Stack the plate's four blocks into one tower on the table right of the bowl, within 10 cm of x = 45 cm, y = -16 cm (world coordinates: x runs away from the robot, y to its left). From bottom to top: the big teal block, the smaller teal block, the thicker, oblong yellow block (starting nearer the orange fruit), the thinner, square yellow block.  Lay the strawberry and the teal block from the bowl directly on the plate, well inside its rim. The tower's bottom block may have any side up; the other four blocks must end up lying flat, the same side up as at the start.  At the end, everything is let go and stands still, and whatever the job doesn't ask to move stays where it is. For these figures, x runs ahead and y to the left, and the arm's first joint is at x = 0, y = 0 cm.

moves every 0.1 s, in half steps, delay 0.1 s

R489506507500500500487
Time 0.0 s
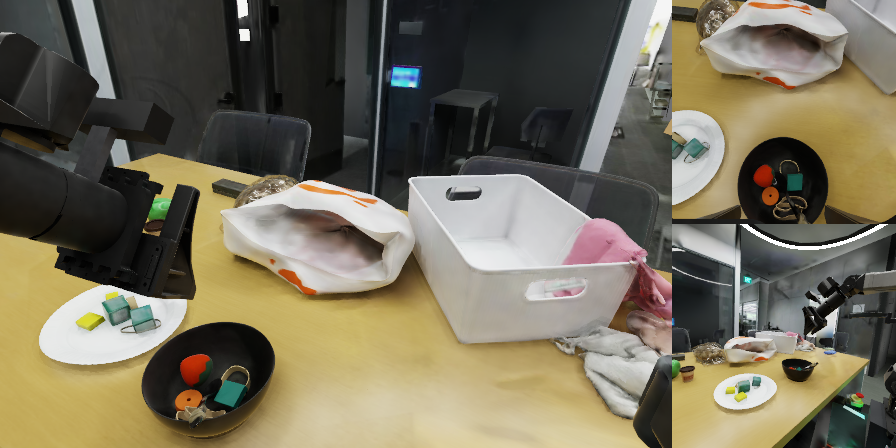C527 R459564334529566569593499463074

R479510514499502502487
R452524533499508504500
R433538546498516508500
R411560565495524511500
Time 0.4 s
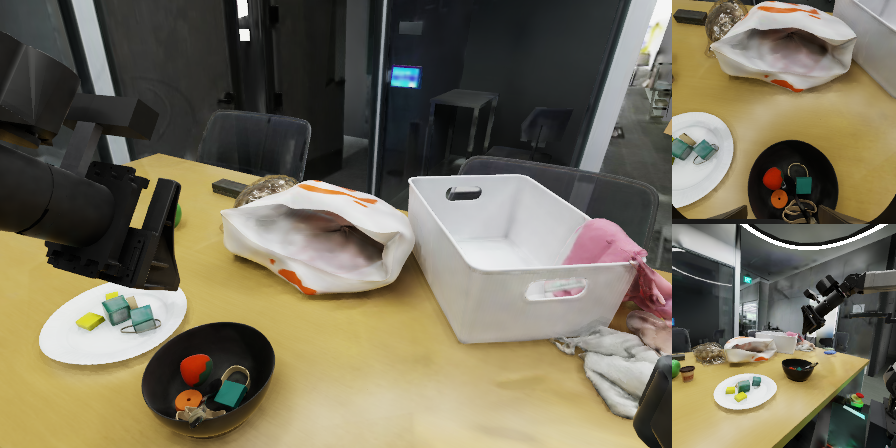C527 R453563337527565571594500465062

R402580572490532514500
R397590577485536516500
R398584579487536515500
R401574582491536514500
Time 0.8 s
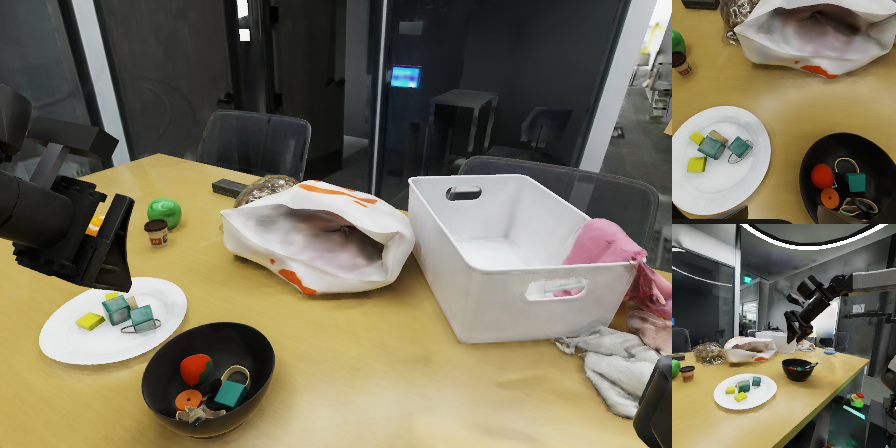C527 R433573350526570566592503460061

R400576578490536514500
R403582577488532513500
R407592572486530510500
R422600562485524508500
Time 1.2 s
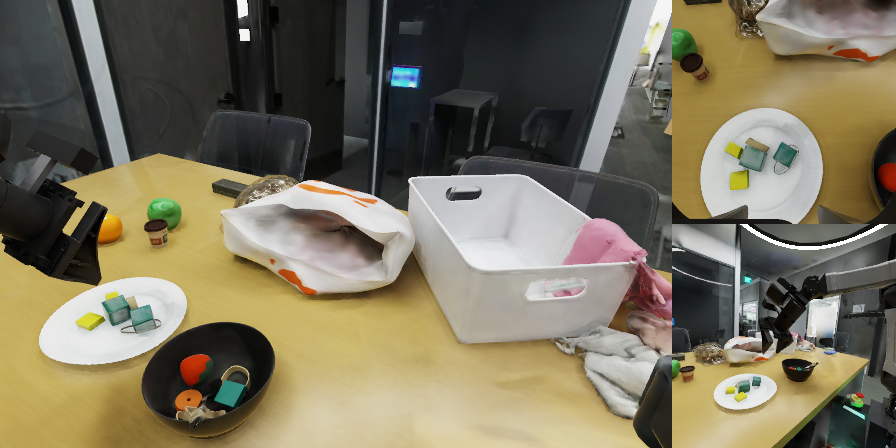C527 R414582366527573562586510450061

R434602557484520503500
R464600543485516502500
R487594536486512498500
R508582515487508496500
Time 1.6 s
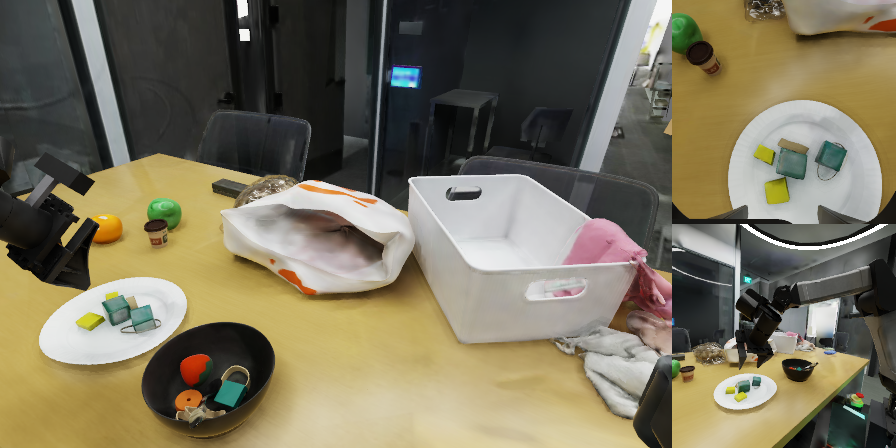C527 R402594378528577558582512445061

R514568510491506495500
R513548504493506496500
R512540502495504496500
R513540498493504496500
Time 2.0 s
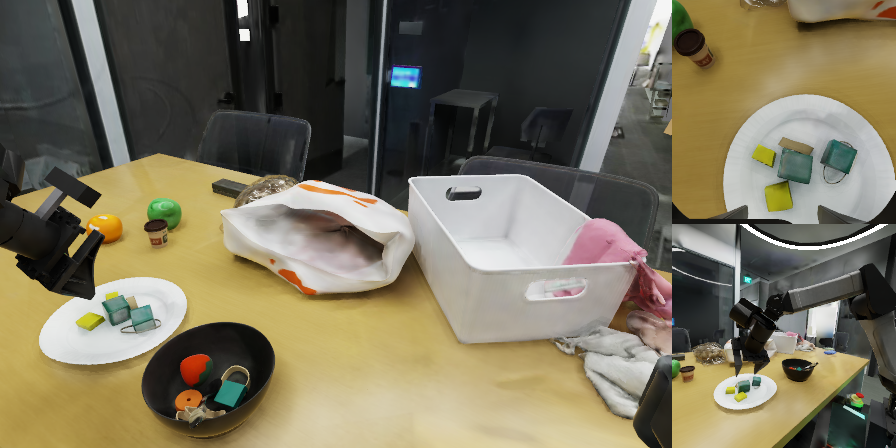C527 R401599380528578557582511444061

R514540496491504495500
R514542494491504495500
R515542492491504495500
R513538493491504495500
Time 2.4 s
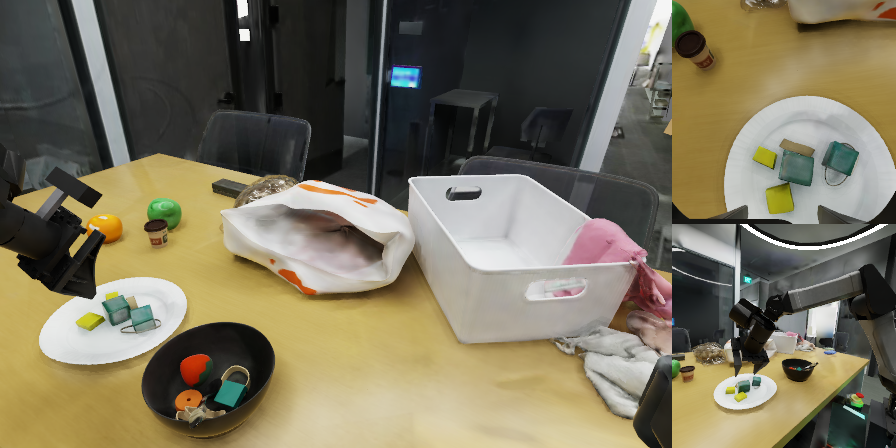C527 R402600380528577557582511444061

R509530492493504496500
R505520491494502498500
R502510492
R502504494
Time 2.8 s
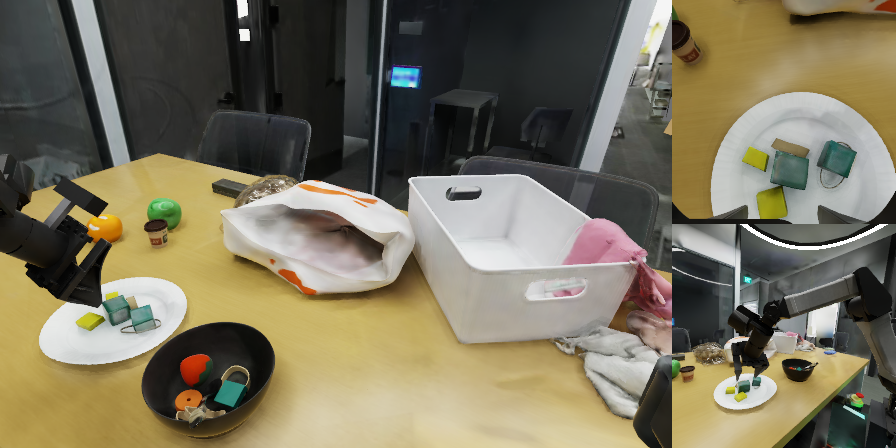C527 R403604380531578554581508442061

R501500496
R501500496
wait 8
R506510506497504501500
R516520515495510503500
R520536525494514506500
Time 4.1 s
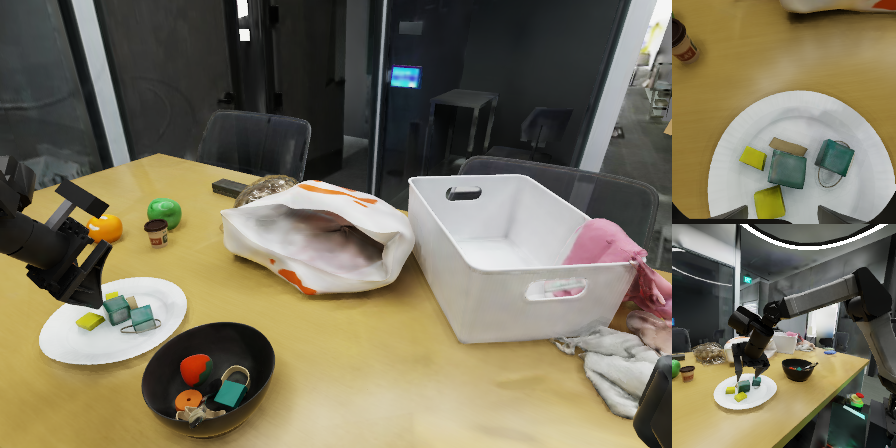C527 R404604379531579553580508441061

R519544533493516508500
R509538532498512508500
R497526529502504507500
R488514524505500506500
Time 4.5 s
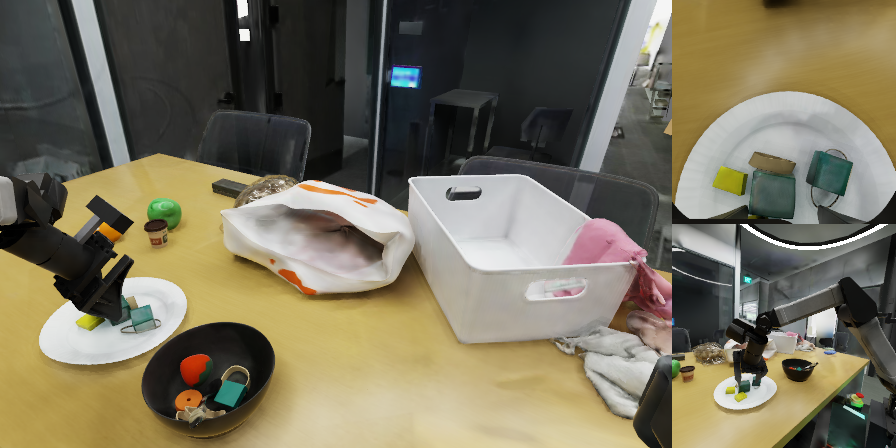C527 R409613382535582545575504434061

R486506525506498506500
R488504526506498506500
R488504526506498506500
R487500527508498507500
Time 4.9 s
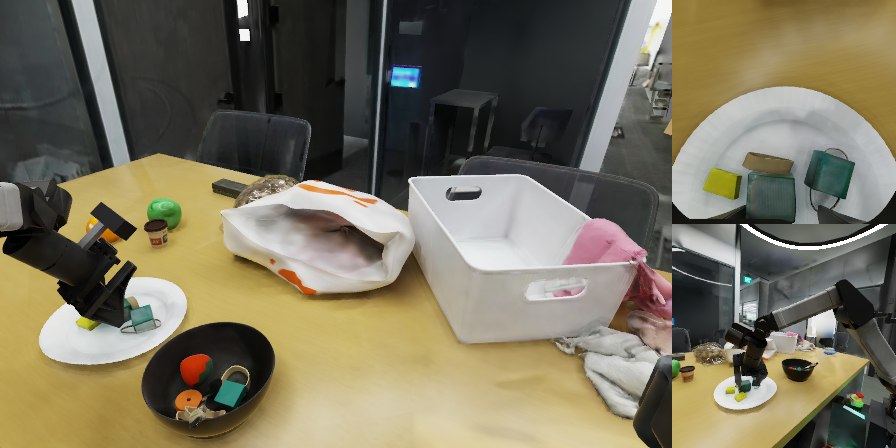C527 R409616382535583544575503434061

R487496527508498507500
R487492527511498505500
R487492527511498505500
R487492527511498505500
R487492527509498505500
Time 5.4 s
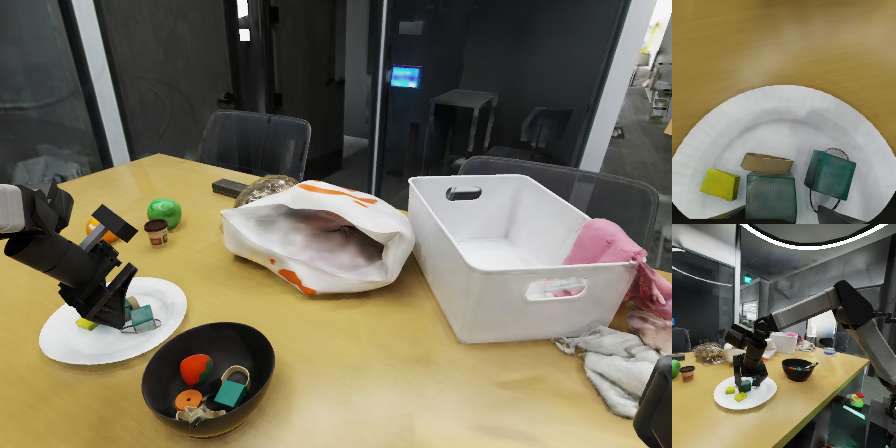C527 R409616382535583544575503434061

R487494523509498505500
R490494520507498504500
R492494512
R494494506
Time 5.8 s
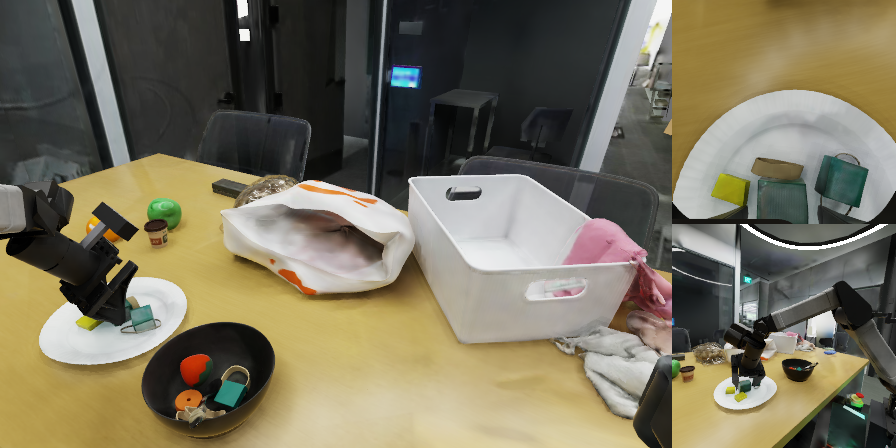C527 R408616384534582546575507434061

R497496503
hold
hold
hold
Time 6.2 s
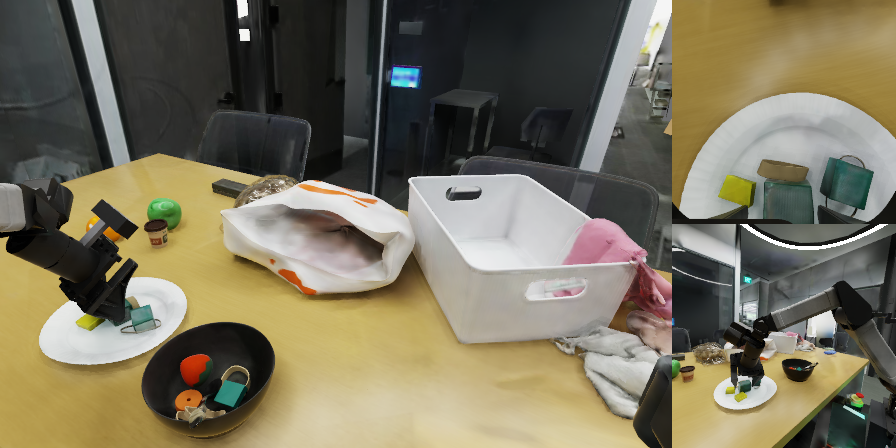C527 R407615385533582548575508434061

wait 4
R501502498498500499460
R501502498498500499460
R501502498498500499460
R502502494498500499465
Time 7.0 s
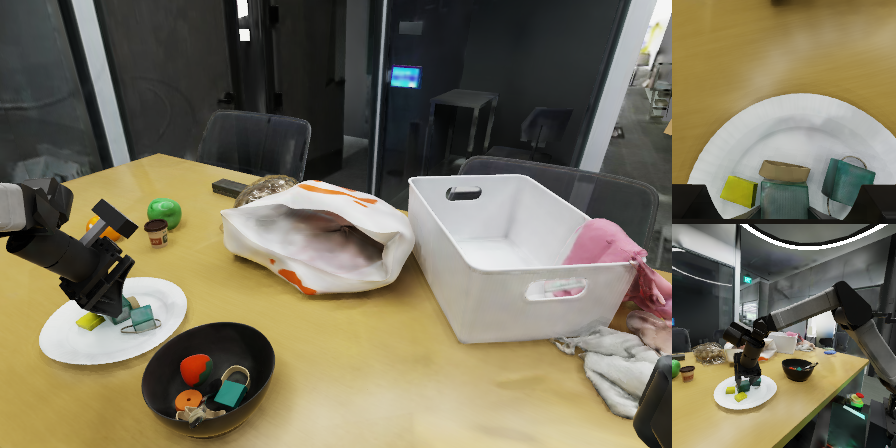C527 R407615386533581548575508434035

R502502494498500499465
R502502494498500499465
R498488493
R495476490
R489442480496500499490
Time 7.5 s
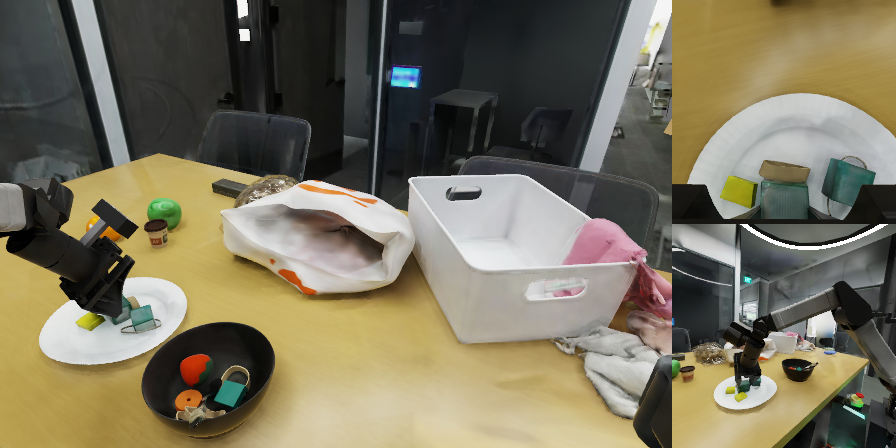C527 R407615385533582548575508434035

R486410472494500498490
R499378464498498499490
R514356454502496501490
R569366440504494499490
